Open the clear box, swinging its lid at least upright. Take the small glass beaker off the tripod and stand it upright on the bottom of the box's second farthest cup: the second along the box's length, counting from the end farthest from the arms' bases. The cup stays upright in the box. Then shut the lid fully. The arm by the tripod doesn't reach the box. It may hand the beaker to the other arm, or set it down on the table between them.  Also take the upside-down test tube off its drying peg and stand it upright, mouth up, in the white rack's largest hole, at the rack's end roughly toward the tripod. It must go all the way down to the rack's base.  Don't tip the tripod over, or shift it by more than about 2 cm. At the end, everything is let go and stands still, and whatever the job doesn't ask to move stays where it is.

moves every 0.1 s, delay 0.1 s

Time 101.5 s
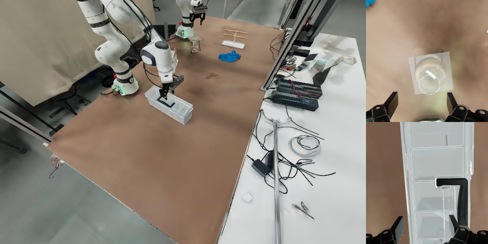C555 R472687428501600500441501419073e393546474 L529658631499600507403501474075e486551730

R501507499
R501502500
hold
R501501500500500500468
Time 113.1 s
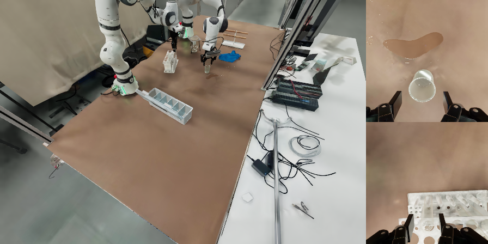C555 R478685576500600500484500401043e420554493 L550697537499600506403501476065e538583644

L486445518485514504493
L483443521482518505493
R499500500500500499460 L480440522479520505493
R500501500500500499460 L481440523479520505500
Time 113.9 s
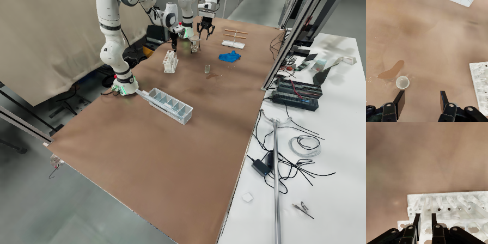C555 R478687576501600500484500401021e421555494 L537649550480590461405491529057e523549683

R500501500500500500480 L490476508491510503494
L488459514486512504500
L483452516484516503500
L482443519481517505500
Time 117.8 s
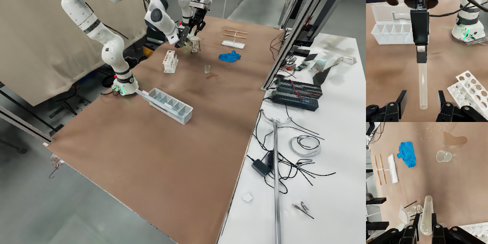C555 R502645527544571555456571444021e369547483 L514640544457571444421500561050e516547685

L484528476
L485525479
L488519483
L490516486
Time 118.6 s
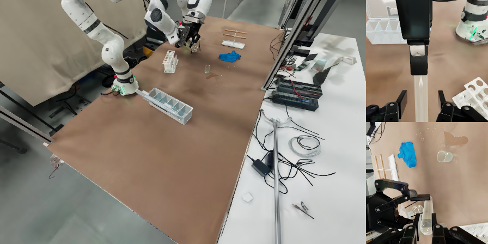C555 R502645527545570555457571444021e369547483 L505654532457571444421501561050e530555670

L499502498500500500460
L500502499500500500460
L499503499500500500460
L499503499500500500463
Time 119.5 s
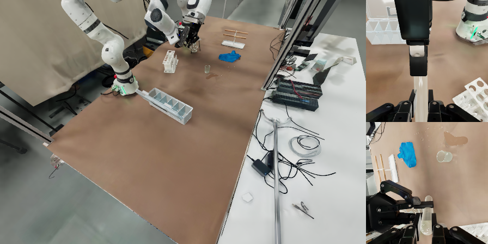C555 R502645527544570555457571444021e369547483 L505655531457571444421501561020e530556670

R499499500500500500524
R499498500500500500524
R499499498500500500516
R497497495499500500507
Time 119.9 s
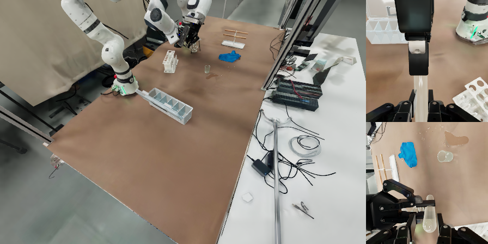C555 R502644527545570556457571445041e368547483 L505655531457571444421501561020e530556670

R495494493
R493491492 L500499500504494505490
R492491492 L500499500507488509490
R494494492 L500499500513479516490
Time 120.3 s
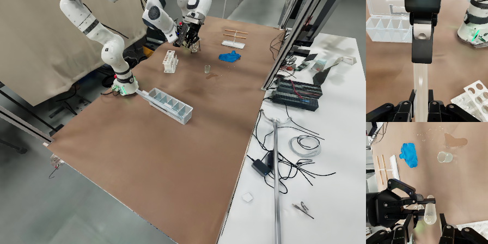C555 R500641525545570555457571444045e364548483 L505655531457570443417494556020e530556670

R495496494 L499499501519471523490
R498499496 L499499500522466527490
R499500498 L500499500523463529490
L500499501524463529490
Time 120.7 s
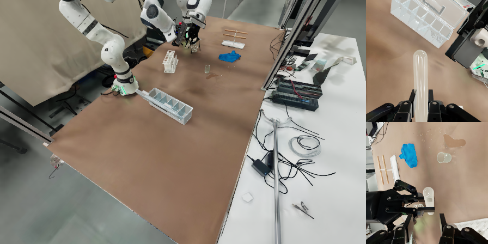C555 R498639523545570555457571444045e361549483 L505655531457571444412452507020e527555669

L499499501524463529490
L500498500524462530490
L499500500524462530490
L499500501524463529490
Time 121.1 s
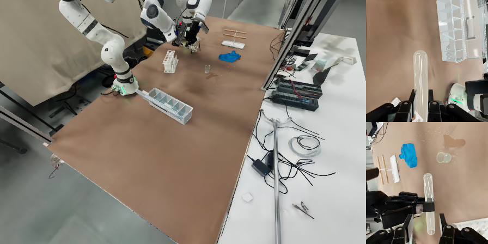C555 R498639523545571555457571444045e361549483 L505655531457571444456430444020e524555669

L500498501524463529490
L500498501524462530490
L500499501524462530490
L499500501523465528490
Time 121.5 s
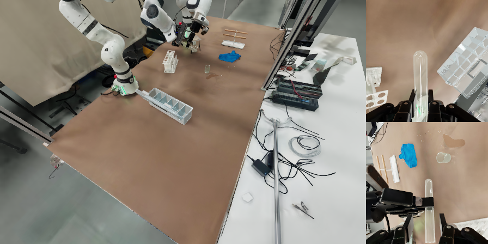C555 R498639523545571555457571444045e361549483 L505655531457571445526451417020e522554669

L499499501522467526490
L500499500517475520490
L500499500512481515490
L500500500508488510490
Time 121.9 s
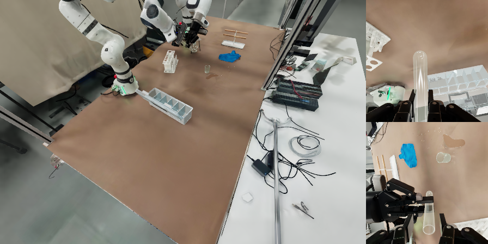C555 R498639523545571555457571444045e361549483 L505655531456571445572491431020e521554669

L499500501505493506490
L500499501503497503490
hold
hold
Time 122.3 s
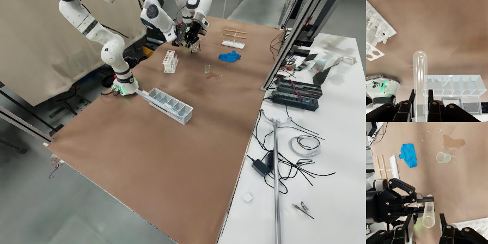C555 R498639523545571555457571444045e361549483 L505655531455571445578501438020e521554669

hold
hold
hold
hold
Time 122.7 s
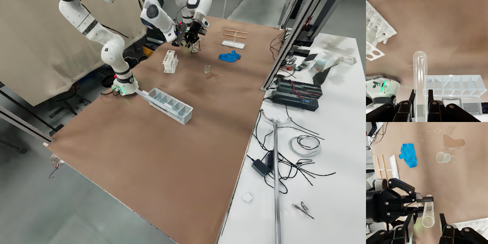C555 R498639523545571555457571444045e361549483 L505655531455571446578501438020e521554669

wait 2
R501502501
R502504503
R505509506
R507513508
R507510506
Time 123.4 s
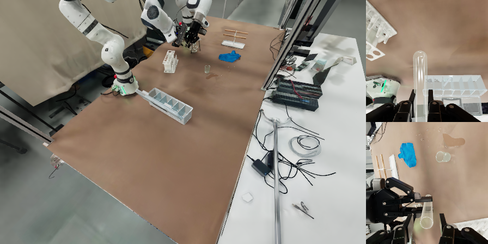C555 R499642524544571555457571444045e363548482 L505655531455571446578502438020e521554669

R505505504
R502500502
hold
R501501500500500500460
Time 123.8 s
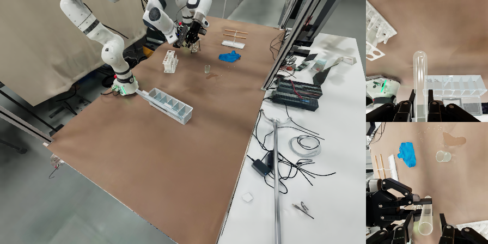C555 R500643525545571555457571444045e366547482 L505655531455571446578502438020e521554669

R501502500500500500460
R502502500500500500460
R502502501500500500468
R501501500500500500478
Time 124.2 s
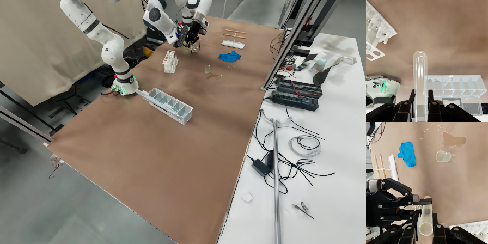C555 R500644526545571555457571444022e366547482 L505655531455571446578502438020e521554669

R501501500500500500480
R501501500500500500480
R501501500500500500480
L499499499499500500525
L499499499499500500525
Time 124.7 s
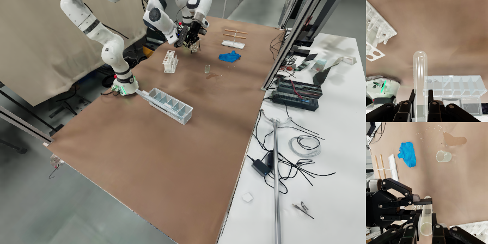C555 R500644526545571555457571444021e367547483 L505655531455571446578502438020e521554669

L499499500499500500525
L501501501500499500516
R500498500 L505497506501499500507
L508490509
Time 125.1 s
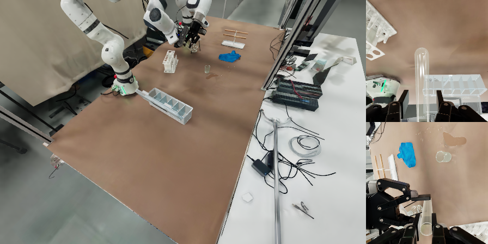C555 R501644526545571555457571444021e367547483 L505654531456571445578501438045e520553670

L515477519
L519470526
R495501507498500501490 L521465537500501500508
R492502514496500503490 L520465542500501500508
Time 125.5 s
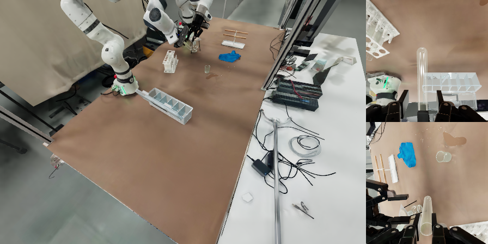C555 R500644526544571555457571444021e367547483 L511644539456571445578501438046e516549680

R483504529492500507490 L515472548500500500517
R478505539489500509490 L510477551500500500511
R472507549485501511490 L503485557500500500520
R471507552484501512490 L500488561500500500511
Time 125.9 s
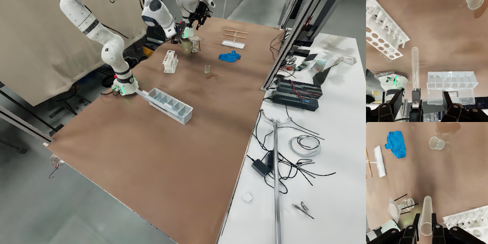C555 R492646540536581546451558435021e364548487 L517632558456571445578501438065e506545700

R471507553483501513490 L498490564500500500522
R473505553484501513490 L496491563500500500512
R473507554484501512490 L497492557500500501512
R473507556484500512490 L498494551
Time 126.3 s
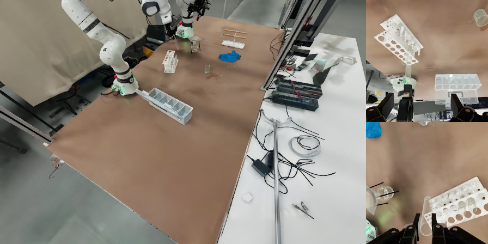C555 R478650562520595525442532425021e364550496 L515628584456571445578501438086e491548722

R476508551485500511490 L499496535
R479508548486501511490 L499497523
R486511535490501508490 L500500509
R491512526494500505490 L501501503
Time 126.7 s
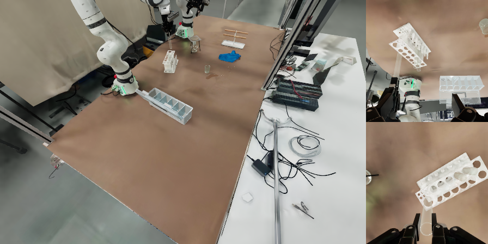C555 R466654582504600504439506421021e381548500 L515626597455571445578501438088e483553735

R498512511497500502490
R500509506e533501486
R503503501
R500500502
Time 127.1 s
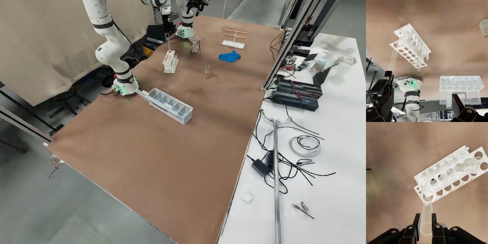C555 R464658587500600499439500421021e399548496 L515626597455571445578501438088e483554735

R500499502
hold
hold
hold
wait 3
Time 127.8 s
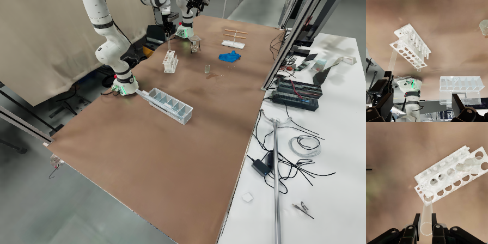C555 R464658587501600499439500421021e399548496 L515626597455571445578501438088e483554735

R500501500
R500502500
R500507499
R500510499
R500515499
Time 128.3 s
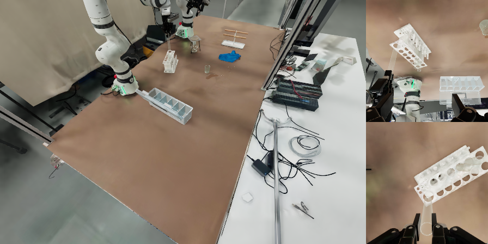C555 R464660587501600499439500421021e401548495 L515626597455571445578501438088e483554735

R500517500
R500521500
R500523500
R500526500
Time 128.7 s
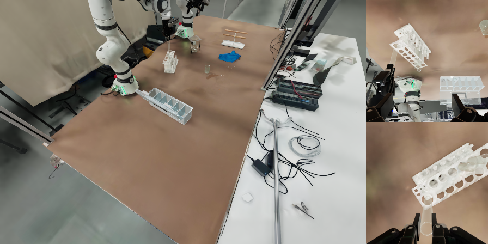C555 R464668587501600500439500421021e409550492 L515626597455571445578501438088e483554735

R500527501
R501526501
R501524501
R501518500
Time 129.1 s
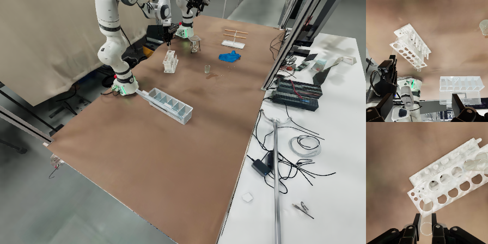C555 R463679587501600500439500421021e419554492 L515626597455571445578501438088e483554735

R501514500
R502509500
R501508501
R500505501
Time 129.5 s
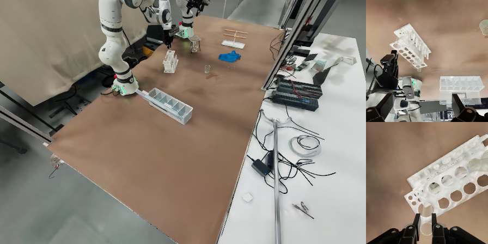C555 R463685587501600499439500421021e423556493 L515626597455571445578501438088e483554735

R501503500
R501502499
R501502499
R501502499
R501502499
R500502499
R500502499
R500502499
R500502499
R500502499500500500516
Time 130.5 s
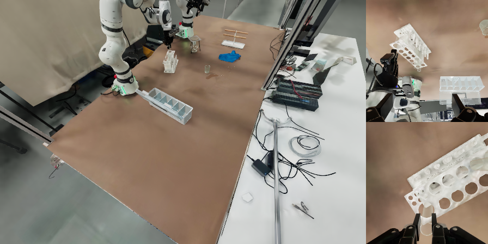C555 R464685587501600499439500421021e424556493 L515626597455571445578501438088e483554735

R500502499500500500516
R500501499500500500516
R501499500500500500509
R501493500
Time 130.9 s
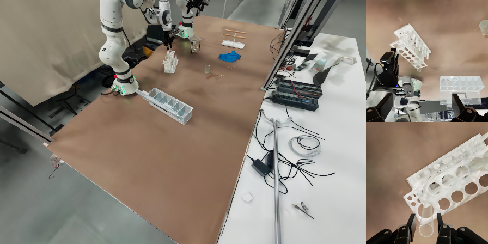C555 R463686587501600500439500421037e424556493 L515626597455571445578501438088e483554735

R501488500
R500476499
R499469498
R499473498
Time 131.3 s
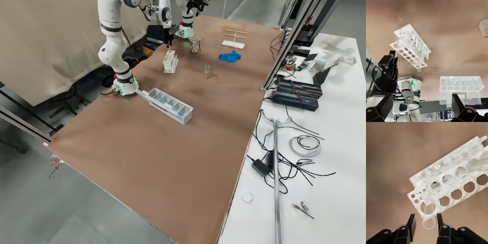C555 R464679587501600500439500421037e421555492 L515626597455571445578501438088e483554735

R498482499
R499494499
R500498498
hold
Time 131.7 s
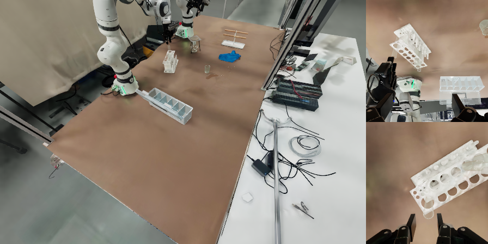C555 R464673587501600499439500421037e415552492 L515626597455571445578501438088e483554735

hold
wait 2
R507499496
R514499492
R532498483
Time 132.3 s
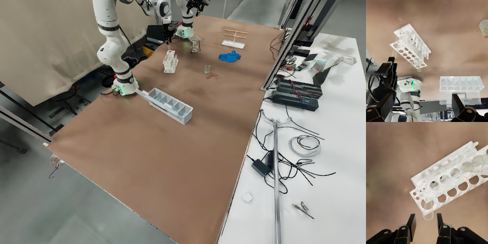C555 R465673586501600499439500421037e416552491 L515626597455571445578501438088e483554735

R543498478
R553499473
R556500472
R557498471
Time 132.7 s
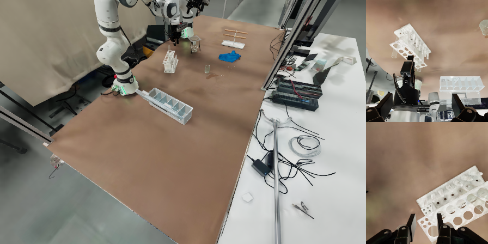C555 R484672576501600499439500421037e421554487 L515626597455571445578501438088e483554735

R557497471500499500500
R557498471
R557499471
R558499471500499501495e525518496
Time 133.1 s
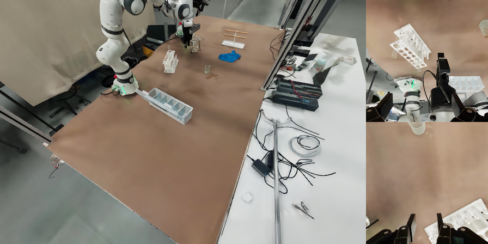C555 R508671563502600500439501421037e431560482 L515626597455571445578501438088e483554735

R558499472500498501495e525520498
R557499473500499500495
R556500473
R552506473
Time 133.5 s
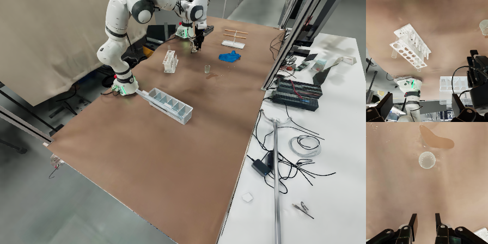C555 R533670550501600501440501420032e441568480 L515626597455571445578501438088e483554735

R547509477499499501500
R536520485
R528528488
R515536494
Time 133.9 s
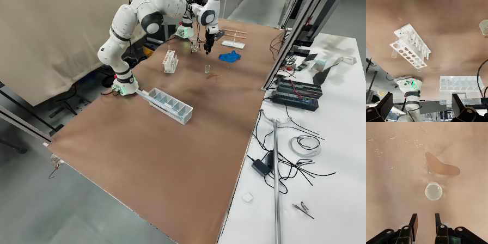C555 R550676541501600500441501420031e451579479 L515626597455571445578501438088e483554735

R509537497
R503528500
R502520500
R501508500
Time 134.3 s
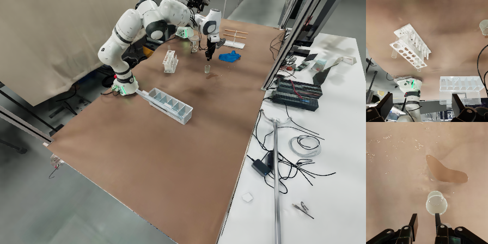C555 R553689540500600500441500419031e455586480 L515626597455571445578501438088e483554735

R500503500
hold
hold
hold
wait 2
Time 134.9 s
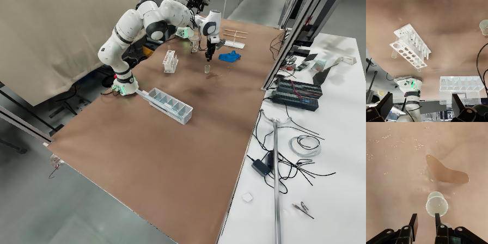C555 R553690540501600500441500419031e456586480 L515626597455571445578501438088e483554735

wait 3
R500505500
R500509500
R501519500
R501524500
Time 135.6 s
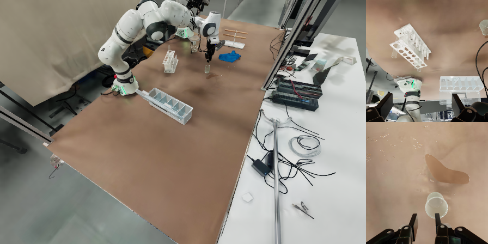C555 R553693540501600500441500419031e456587480 L515626597455571445578501438088e483554735

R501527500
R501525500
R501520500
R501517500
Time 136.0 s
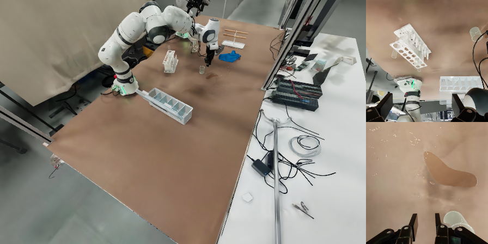C555 R553703540501600500441500419031e458592480 L515626597455571445578501438088e483554735

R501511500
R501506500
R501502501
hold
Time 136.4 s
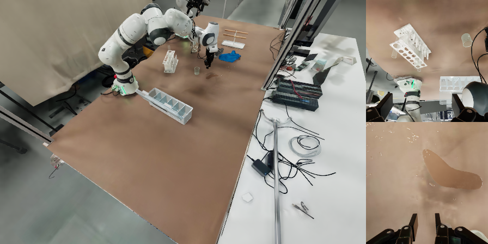C555 R553708540501600500441500419031e459594480 L515626597455571445578501438088e483554735

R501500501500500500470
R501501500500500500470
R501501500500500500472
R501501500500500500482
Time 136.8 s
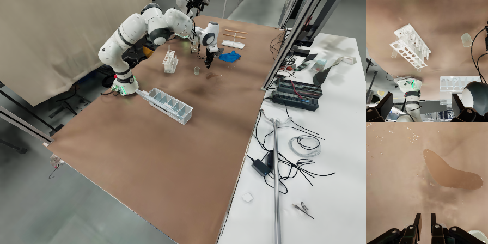C555 R553708540501600500441500419014e460594480 L515626597455571445578501438088e483554735

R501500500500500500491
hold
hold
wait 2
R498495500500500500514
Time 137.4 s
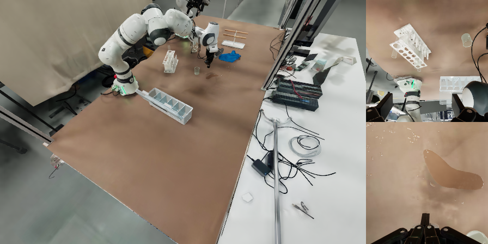C555 R553708540501600500441500419001e460594480 L515626597455571445578501438088e483554735

R497490499500500500512
R491479498500500500519
R486471497500500501510
R478469496500500501513
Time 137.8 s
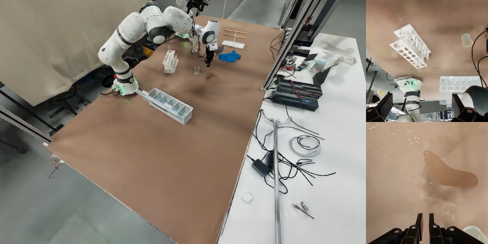C555 R552702540501600499441500419018e458590480 L515626597455571445578501438088e483554735

R473471495500500500505
R465481494501500500508
R461487493
R463494493
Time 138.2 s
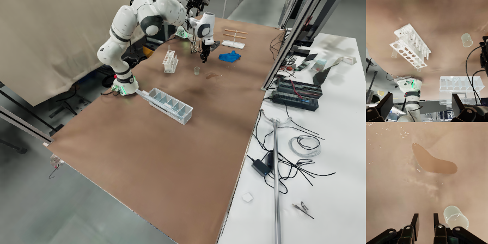C555 R541692538501600499441500419028e450578476 L515626597455571445578501438088e483554735

R467496494
R476498496
R483499497
R493500499
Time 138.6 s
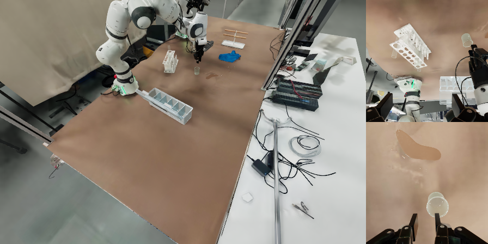C555 R529690535501600500441500419030e443570473 L515626597455571445578501438088e483554735

R497500499
Re497497504
Re497497504
hold
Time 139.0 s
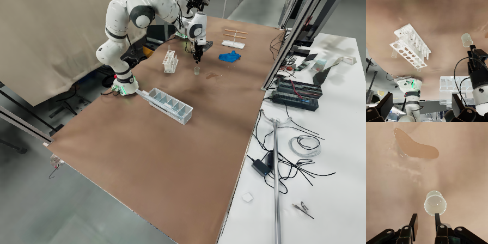C555 R528690535501600500441500419030e442569473 L515626597455571445578501438088e483554735

R498500500
hold
hold
hold
